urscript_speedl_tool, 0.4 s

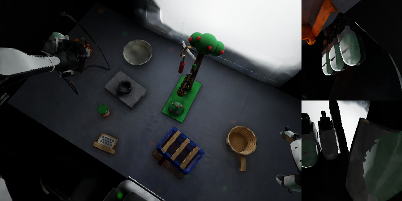R 369 555 55, -29 91 28, -19 23 -95, 95, tips 29 132 73, 30 10 82, 22 75 8, 38 73 -4, 53 71 -16. L -321 705 519, 34 67 66, -89 0 46, 89, tips 21 -130 80, 22 -16 85, 19 -74 16, 36 -73 4, 52 -73 -8. Camera 740, 0 93 37, 100 0 0

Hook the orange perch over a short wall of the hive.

speedl(in_tool([0.000, 0.000, 0.000, 0.00, 0.00, 0.00]), a=5) # right
rq_move(0) # right
set_thumb([0.000, 0.000, 0.000]) # right
set_index([0.000, 0.000, 0.000]) # right
set_middle([0.000, 0.000, 0.000]) # right
set_ring([0.000, 0.000, 0.000]) # right
set_little([0.000, 0.000, 0.000]) # right
speedl(in_tool([0.011, -0.001, 0.013, 0.00, -0.01, 0.02]), a=5) # left
rq_move(78) # left
set_thumb([0.002, 0.007, 0.001]) # left
set_index([0.001, -0.005, 0.000]) # left
set_middle([0.000, 0.000, 0.000]) # left
set_ring([0.000, 0.000, 0.000]) # left
set_little([0.000, 0.000, 0.000]) # left
